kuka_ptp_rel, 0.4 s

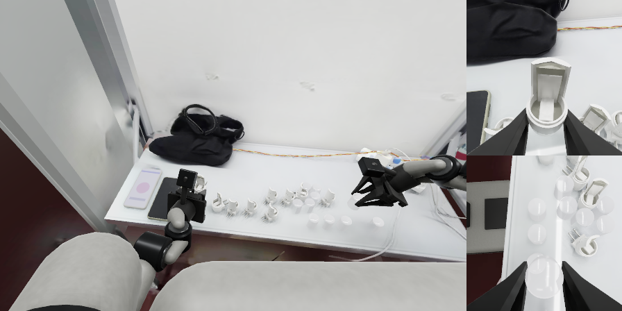R joints -25 85 -46 -107 20 -8 -52, 404 -272 132, 4 57 -82, 100 -7 1, 30. L joints 37 37 -3 -137 16 22 1, 453 158 87, 88 -25 -41, -27 -96 0, 31. Torso joints 651. Base. Camera 60 61 645, 70 0 -72, 0 -100 1

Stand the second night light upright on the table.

R: PTP_REL {A1 7.81, A2 -4.63, A3 3.01, A4 13.54, A5 -3.53, A6 -8.21, A7 0.94}
R: GRIP(20.2)
L: PTP_REL {A1 -0.75, A2 -3.19, A3 -2.60, A4 12.70, A5 -3.89, A6 -9.45, A7 -2.48}
L: GRIP(20.8)
